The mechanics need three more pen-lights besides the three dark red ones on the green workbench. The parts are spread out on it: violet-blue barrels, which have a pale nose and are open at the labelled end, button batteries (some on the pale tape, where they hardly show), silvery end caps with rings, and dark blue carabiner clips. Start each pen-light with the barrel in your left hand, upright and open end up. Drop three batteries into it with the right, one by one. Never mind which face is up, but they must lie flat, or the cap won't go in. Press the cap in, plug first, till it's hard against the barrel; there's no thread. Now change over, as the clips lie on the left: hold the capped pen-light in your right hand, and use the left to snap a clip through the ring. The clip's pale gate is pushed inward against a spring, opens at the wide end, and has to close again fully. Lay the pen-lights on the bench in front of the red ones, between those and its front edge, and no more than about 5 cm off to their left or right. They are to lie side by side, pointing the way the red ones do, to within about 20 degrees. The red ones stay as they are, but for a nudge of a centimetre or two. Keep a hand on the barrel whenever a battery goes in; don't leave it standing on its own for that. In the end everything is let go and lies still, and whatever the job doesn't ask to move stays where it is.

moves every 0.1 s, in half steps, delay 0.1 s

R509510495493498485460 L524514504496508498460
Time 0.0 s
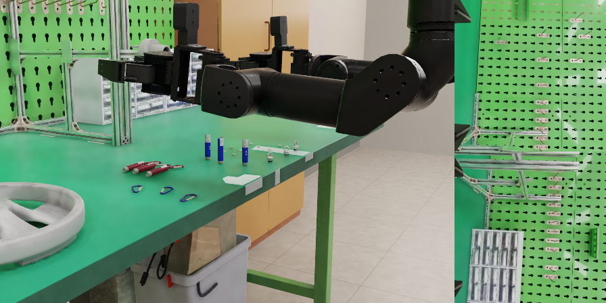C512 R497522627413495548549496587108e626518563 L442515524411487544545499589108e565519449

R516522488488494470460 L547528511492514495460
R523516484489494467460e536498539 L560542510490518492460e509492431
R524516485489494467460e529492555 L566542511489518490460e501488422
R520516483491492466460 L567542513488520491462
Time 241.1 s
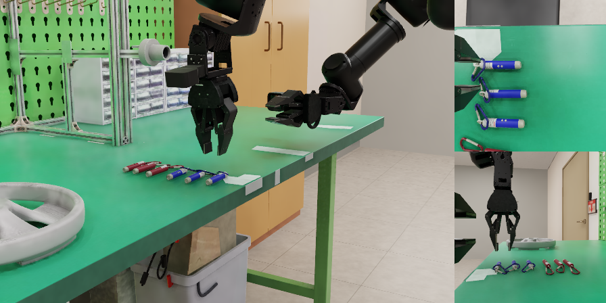C512 R525545559431500428500600500025e622484614 L494560524502600503413500550027e502440469

L505490542e511494540
L507494534e510496536
L499492529
L499492524
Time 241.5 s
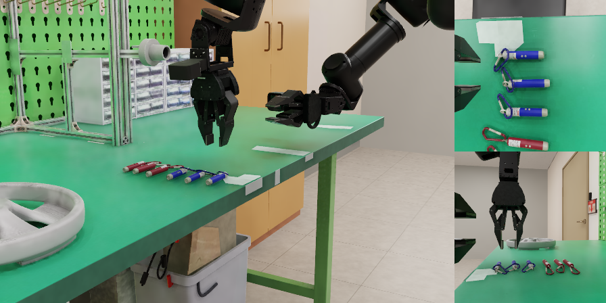C512 R525545559431500428500600500025e622484614 L495558533502600503414500550027e503439476

L501494516
L501498513
L503498512
L504498514
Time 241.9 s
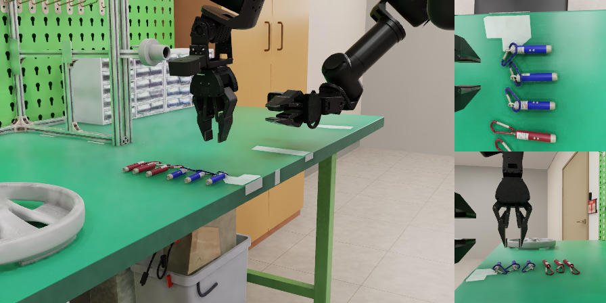C512 R525545559431500428500600500025e622484614 L494556536501600504414499550027e504438478

L504498514
L504498514
L505502509
L506504501e498514497
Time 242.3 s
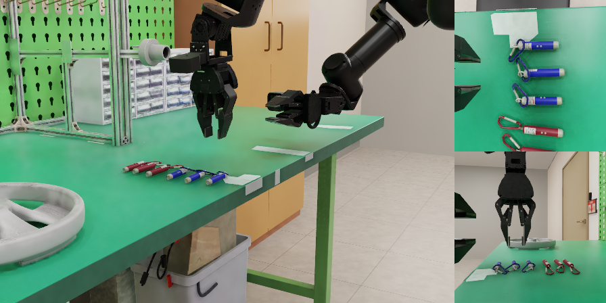C512 R525545559431500428500600500025e622484614 L494555539501600504414499550027e505438480

L506506499e497514495
L508506498
L507506496
L505506497
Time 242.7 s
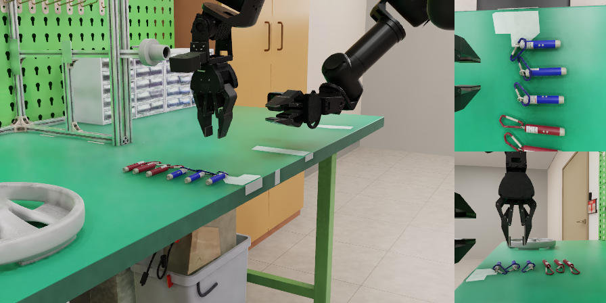C512 R525545559431500428500600500025e622484614 L494555540501600504414499550027e505439480

L505504497
hold
hold
hold
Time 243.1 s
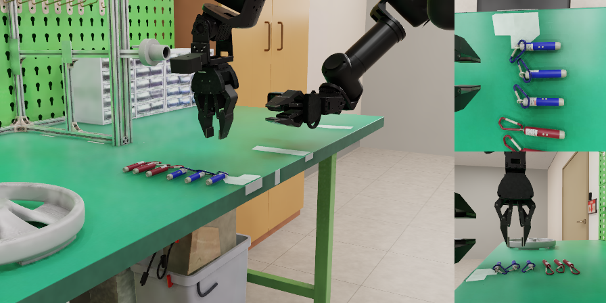C512 R525545559431500428500600500025e622484614 L495556539502600503413500550027e505440480

hold
hold
hold
hold
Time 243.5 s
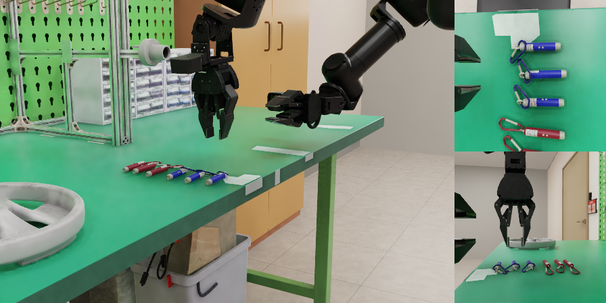C512 R525545559431500428500600500025e622484614 L495556539502600503413500550027e505440480

hold
hold
hold
hold
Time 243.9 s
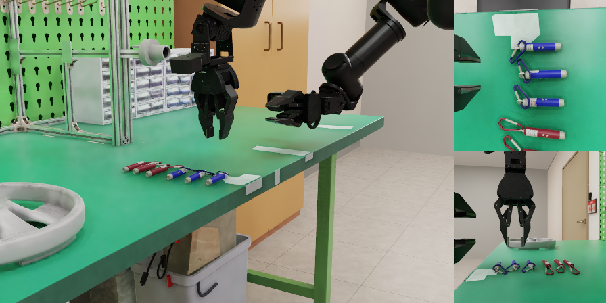C512 R525545559431500428500600500025e622484614 L495556539502600503413500550027e505440480

hold
hold
hold
hold
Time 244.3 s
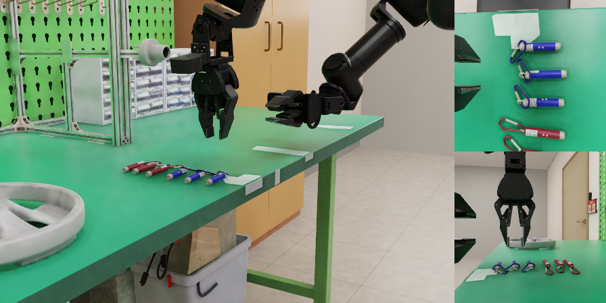C512 R525545559431500428500600500025e622484614 L495556539502600503413500550027e505440480

done
